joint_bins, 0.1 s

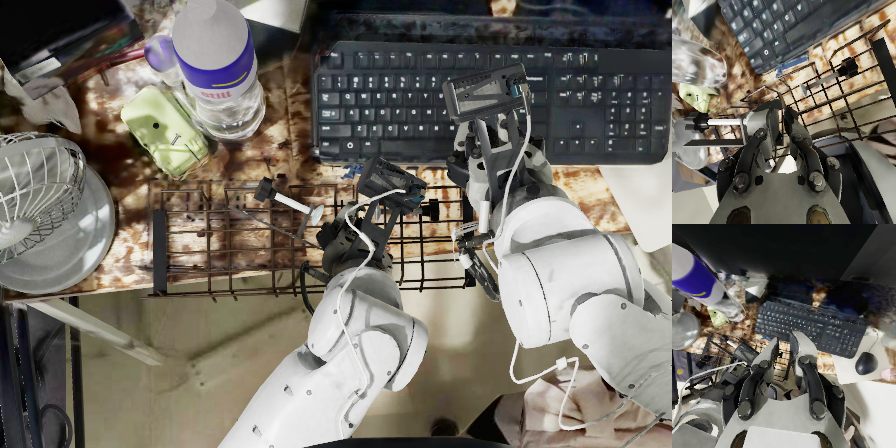R joints -46 -51 51 -125 -58 40 76, 489 -134 305, 78 18 -60, 23 -97 0, 14. L joints 72 -99 -48 -87 112 14 -70, 440 -15 75, 63 1 -78, -39 -86 -33, 3. Camera 188 15 1287, 20 -1 -98, -4 -100 0

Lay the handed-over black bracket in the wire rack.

126 132 132 126 132 126 127 30 128 125 120 129 124 133 127 0
